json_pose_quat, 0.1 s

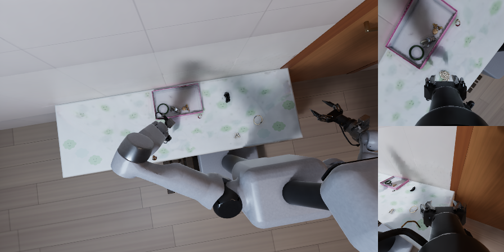R 288 -438 231, 71 33 -62, 40 -92 -3, 88. L 283 437 63, 0 1 -100, -82 -57 0, 67. Camera 212 297 1284, 8 -2 -100, -17 -99 0
{"right": {"position": [0.288, -0.438, 0.231], "rotation": [0.103, -0.882, -0.175, -0.426], "gripper": 0.088}, "left": {"position": [0.283, 0.437, 0.063], "rotation": [0.003, -0.886, 0.464, 0.002], "gripper": 0.067}}

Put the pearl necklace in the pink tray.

{"left": {"position": [0.279, 0.440, 0.064], "rotation": [0.003, -0.889, 0.458, 0.002], "gripper": 0.069}}
